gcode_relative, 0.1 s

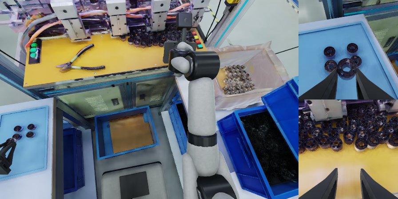R 617 -223 262, 78 -8 -62, -10 -100 0, 31. L 385 418 74, 84 -16 -52, -18 -98 0, 24. Camera 268 -40 652, 37 -14 -92, -16 -98 9

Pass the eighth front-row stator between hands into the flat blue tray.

T1 G91 G1 X1.4 Y-1.2 Z0.1 A0.1 B0.0 C-0.6 S30.1
T2 G91 G1 X-1.0 Y-0.3 Z-2.9 A-0.2 B0.2 C0.4 S19.8
